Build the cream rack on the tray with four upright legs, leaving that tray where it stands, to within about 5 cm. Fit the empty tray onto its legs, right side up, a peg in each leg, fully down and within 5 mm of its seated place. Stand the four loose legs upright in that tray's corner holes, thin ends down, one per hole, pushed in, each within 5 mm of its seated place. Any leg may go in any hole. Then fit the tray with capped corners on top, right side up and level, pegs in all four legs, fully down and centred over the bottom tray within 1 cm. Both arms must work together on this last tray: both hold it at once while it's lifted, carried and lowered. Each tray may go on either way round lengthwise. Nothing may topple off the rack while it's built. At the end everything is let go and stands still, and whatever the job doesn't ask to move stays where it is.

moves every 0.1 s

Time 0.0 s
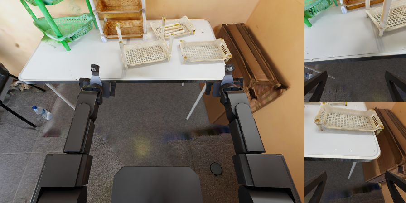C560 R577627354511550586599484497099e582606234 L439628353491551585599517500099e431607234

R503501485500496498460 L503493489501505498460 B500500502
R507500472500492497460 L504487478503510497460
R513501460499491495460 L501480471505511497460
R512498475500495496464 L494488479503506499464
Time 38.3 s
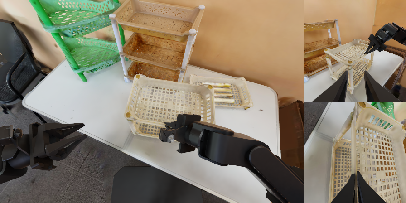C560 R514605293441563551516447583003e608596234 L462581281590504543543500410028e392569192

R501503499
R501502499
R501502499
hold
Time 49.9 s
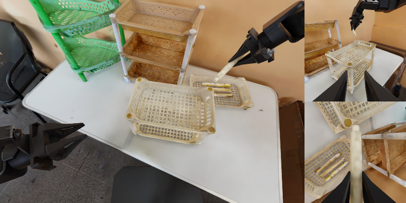C560 R572586341452587507430457557018e634527278 L462581281590504543543500410028e392569192

R462476490511482497490
R459477490510481497490
R459480490510481498490
R462482491510483498490
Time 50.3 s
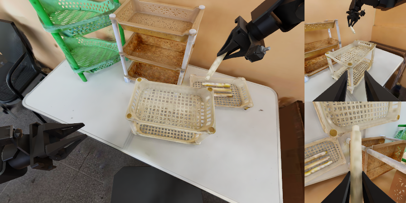C560 R556576339454588510416453529018e631522284 L462581281590504543543500410028e392569192

R474489491506488499490
R472489491506488499490
R470489493508487498490
R472489493506488498490
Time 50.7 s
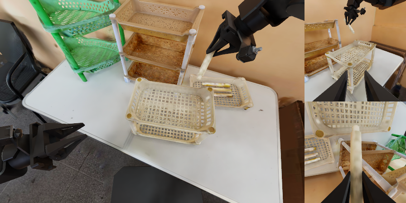C560 R546572337455588511412453511018e626520289 L462581281590504543543500410028e392569192

R470490492506487498490
R469491493508486498490
R472492492506488499490
R471493492506488498490
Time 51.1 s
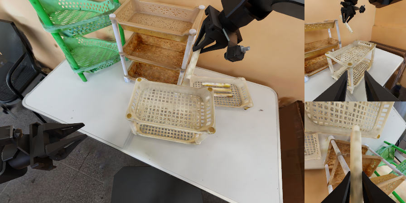C560 R535568336455588513411456492018e620517295 L462581281590504543543500410028e392569192

R469493494508487497490
R473494493506489499490
R471495492506487499490
R471497494508486497490
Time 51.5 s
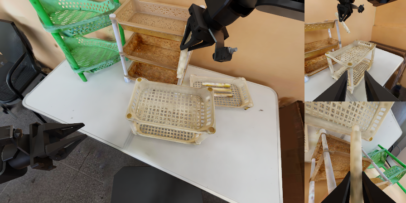C560 R525566336455588515412460474018e614515300 L462581281590504543543500410028e392569192

R476497495506489498490
R472497494506488498490
R471499497508486497490
R476499496505490498490
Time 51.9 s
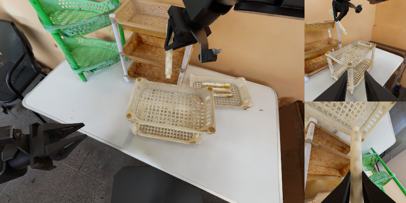C560 R513564334455588516418466454018e606512305 L462581281590504543543500410028e392569192

R476500498506490498490
R476502502508488498490
R468504502510484497490
R465505502510483497490
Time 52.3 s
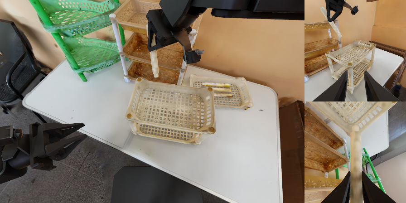C560 R501565334454587519428476434018e597509310 L462581281590504543543500410028e392569192

R471509505509485496490
R473510508509486497490
R475512509509486497490
R479514510509487497490
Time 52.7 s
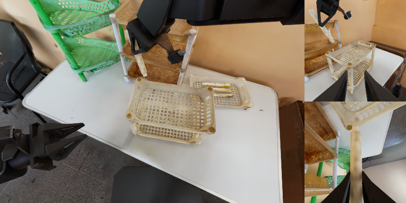C560 R490569336453586520445489417017e586508313 L462581281590504543543500410028e392569192

R488510508505493498490
R493511506503496498490
R495512505503496499490
R494515504502496499490
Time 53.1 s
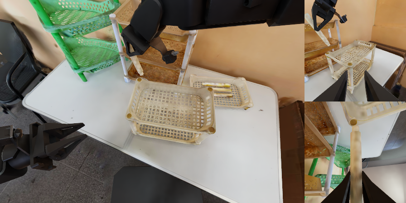C560 R486572339453585522452496412018e582508315 L462581281590504543543500410028e392569192

R495513503502497499490
R497513502
R497513499500498499490
R497513499500497499490
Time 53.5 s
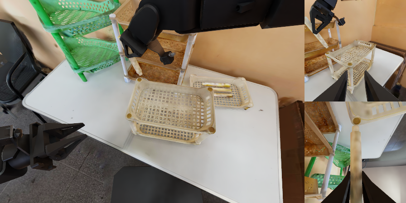C560 R485574340453585523455499411018e580509315 L462581281590504543543500410028e392569192

R497512500500498500490
R497512501500498500490
R498510499
R499508499
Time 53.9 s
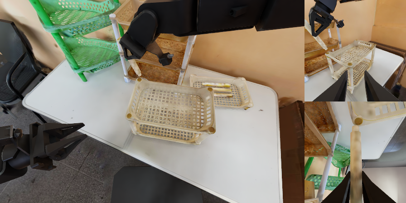C560 R484577340452585523458501409018e578510316 L462581281590504543543500410028e392569192

R500505498
R501505499
R500505499
R500505498
R500504498
R500502499
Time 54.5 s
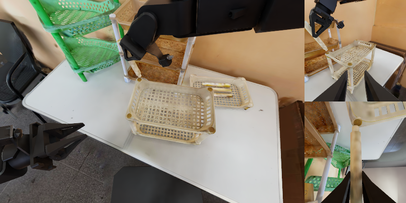C560 R484578340452585523457500410018e578511316 L462581281590504543543500410028e392569192

hold
hold
R502502497499501499490
R504504495498501497490
R502506494
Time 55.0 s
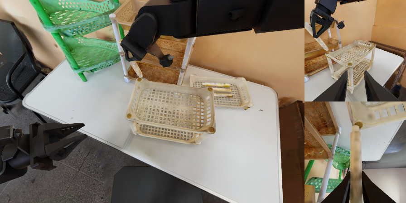C560 R485579340454586523456500410018e578511316 L462581281590504543543500410028e392569192

R500507496
R499504496
R500505497
R499504499
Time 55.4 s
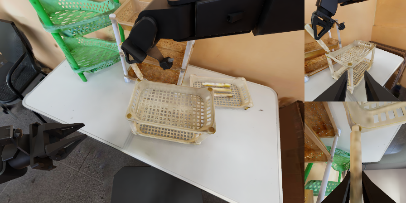C560 R485581340455587522456500410018e578512316 L462581281590504543543500410028e392569192

R499506499
R499506498
R500504499
R500503499
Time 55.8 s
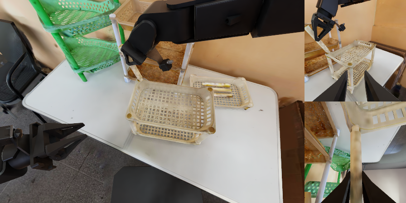C560 R484582339454586522457500410018e577513316 L462581281590504543543500410028e392569192

R501503499
R501503499
R500503499
R501503499
R501502499
R501502499
R501502499
R501502499
R501502499
R501502499
hold
R499503501
R498504502
R496504503
R496504503
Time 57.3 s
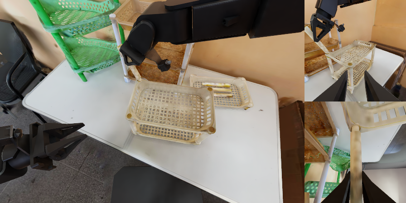C560 R483582339454586522457500410018e576513316 L462581281590504543543500410028e392569192

R498503503
R499501502
hold
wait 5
R502499500502501505490
